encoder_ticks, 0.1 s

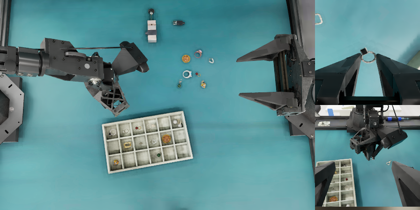R joints -2 -54 71 -1 -12 1, 4 -181 273, 1 100 -9, 100 -1 0, 64. L joints 5 10 26 0 56 -33, 27 124 53, 0 3 -100, -79 -61 -2, 17. Camera -152 -8 794, 20 0 -98, -2 -100 0
2024,1431,2853,2033,1915,2062,64,2102,2158,2348,2046,2686,1676,17

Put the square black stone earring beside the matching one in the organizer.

2024,1431,2853,2033,1915,2062,64,2042,2145,2353,2046,2682,1702,2
